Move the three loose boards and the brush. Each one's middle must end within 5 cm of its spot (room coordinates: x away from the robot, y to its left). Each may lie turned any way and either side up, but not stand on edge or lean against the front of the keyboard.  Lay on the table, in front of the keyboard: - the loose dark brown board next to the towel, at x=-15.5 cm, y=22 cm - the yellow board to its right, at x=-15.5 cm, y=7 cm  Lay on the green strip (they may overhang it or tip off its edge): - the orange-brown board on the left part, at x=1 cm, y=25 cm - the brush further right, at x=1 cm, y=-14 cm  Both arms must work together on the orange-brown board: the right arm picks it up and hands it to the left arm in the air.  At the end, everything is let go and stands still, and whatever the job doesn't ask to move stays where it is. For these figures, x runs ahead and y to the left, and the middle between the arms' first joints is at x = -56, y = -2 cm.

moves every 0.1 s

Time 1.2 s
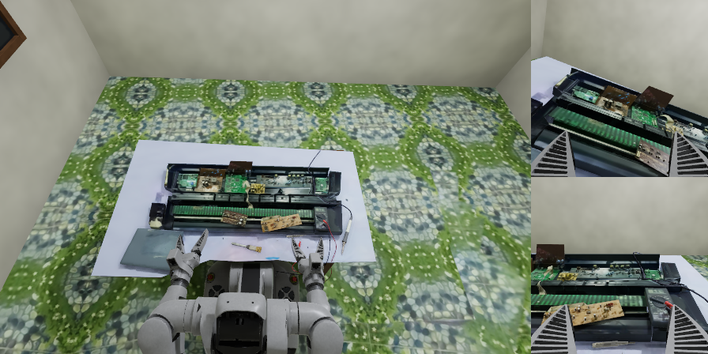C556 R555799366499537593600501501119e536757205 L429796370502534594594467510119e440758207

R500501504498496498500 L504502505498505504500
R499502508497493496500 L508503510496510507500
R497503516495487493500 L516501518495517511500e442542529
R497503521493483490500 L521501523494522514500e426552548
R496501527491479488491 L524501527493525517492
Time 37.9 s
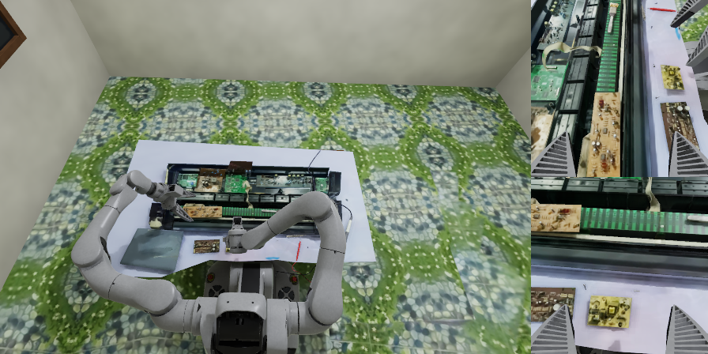C556 R475824374492593537600506508119e558708356 L421808406554584506502506400118e370710319

hold
hold
hold
hold
hold
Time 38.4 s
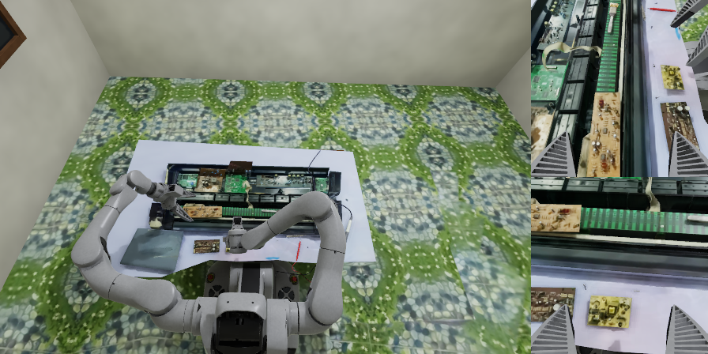C556 R475824374492593537600506508119e558708356 L421808406554584506502506400118e370710319

done
